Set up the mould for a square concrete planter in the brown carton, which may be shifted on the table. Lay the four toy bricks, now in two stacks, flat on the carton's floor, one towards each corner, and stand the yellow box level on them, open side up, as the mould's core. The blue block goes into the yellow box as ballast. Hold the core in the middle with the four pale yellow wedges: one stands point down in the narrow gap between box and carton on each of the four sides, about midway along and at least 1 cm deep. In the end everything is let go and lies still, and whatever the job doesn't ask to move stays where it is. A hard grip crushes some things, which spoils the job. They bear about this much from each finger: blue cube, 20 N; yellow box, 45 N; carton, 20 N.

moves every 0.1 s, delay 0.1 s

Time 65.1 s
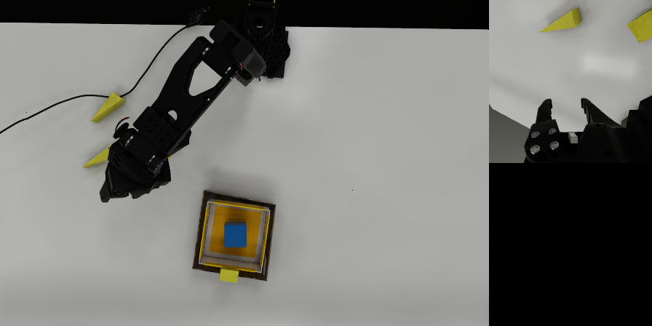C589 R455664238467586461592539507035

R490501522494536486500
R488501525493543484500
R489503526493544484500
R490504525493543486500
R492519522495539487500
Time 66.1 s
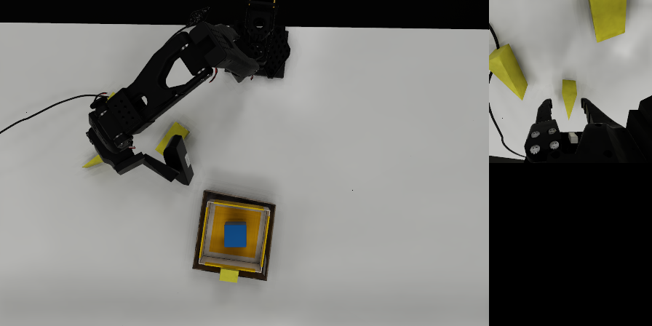C589 R445678255470593479551497414035

R496505499499500501473
R498500499500500501473
R499499500500500500482
R499499499500500501493
R498499499500500501493
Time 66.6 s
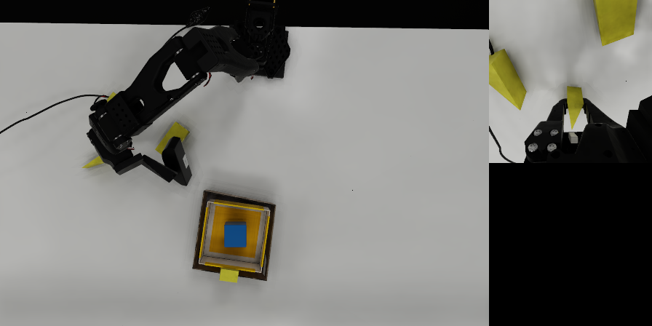C589 R444682255470593480550497414016

R499500500500500500493
hold
hold
hold
R505482495501491503485
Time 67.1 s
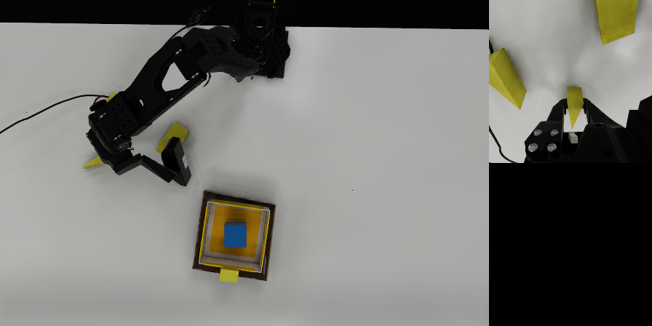C589 R444682255470593480550497413016

R510463491501482506490
R513461484502468513490
R516469479504457517490
R519478480507454519490
R519481481507455520490
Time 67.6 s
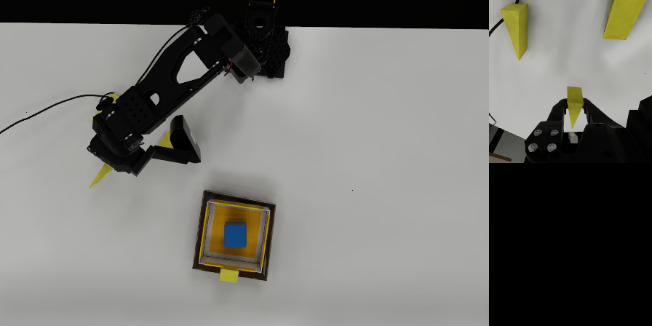C589 R449669250465589471583515447016

R521483481507455521490
R522484482507456522490
R522485483507457524490
R522486484507457525490
R522488485508458526490
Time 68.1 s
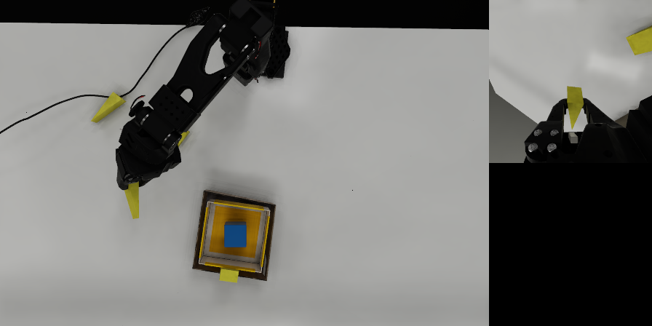C589 R458661241461580454581554525016

R521489485508459527490
R520490485508460528490
R519490484508461529490
R519492484508462530490
R518492485508462532490
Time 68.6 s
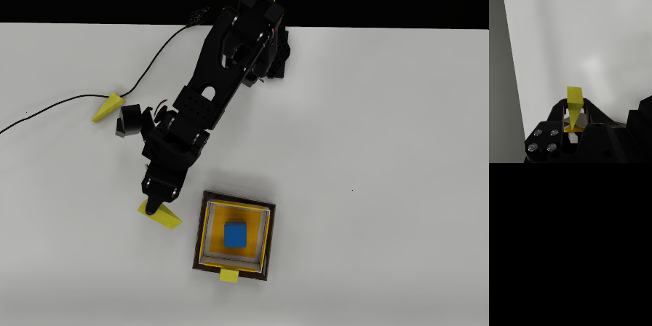C589 R467656233462571440517569570016

R519492486507463533490
R520492486507464533490
R521492487506465534490
R520492489505467535490
R520494490505468536490
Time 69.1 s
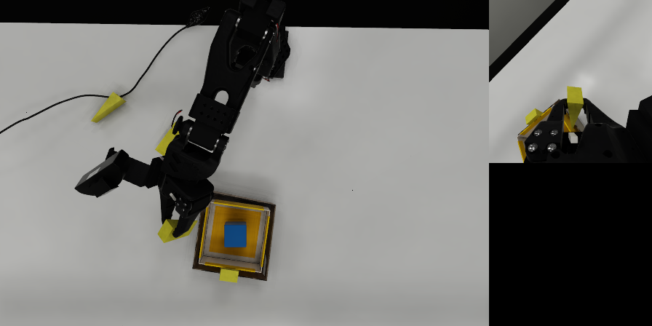C589 R476652225467558425427535559016

R520496491504470535490
R516502494503478526490
R511507497502485517490
R506506499501493508490
R504503500501497502490
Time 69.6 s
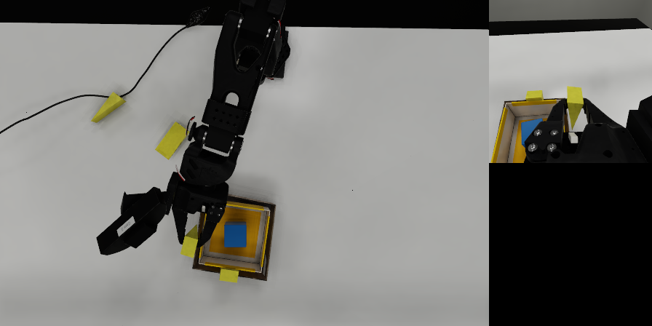C589 R483652222473549417404491526016

R503501500
R503501500
R503501500
R502501500
R502501500
hold
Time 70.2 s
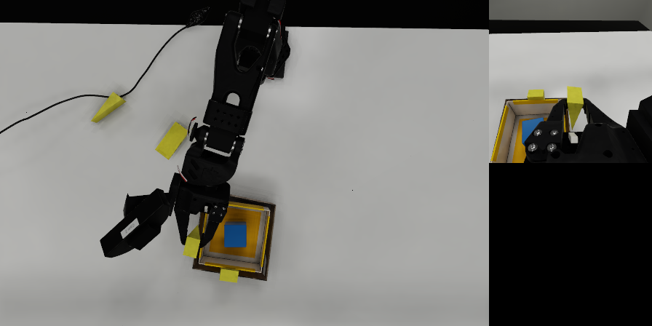C589 R483652221473549417404489525016

hold
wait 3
R495505503496505496490
R490509505493510492490
R496517504496507492490
R504520502498502494490
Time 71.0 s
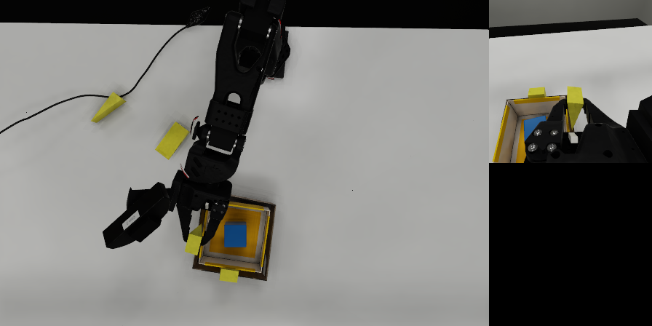C589 R484655222473547416404495528016

R504518502499501497490
R501515501
R499508501
R499504501
R499502500
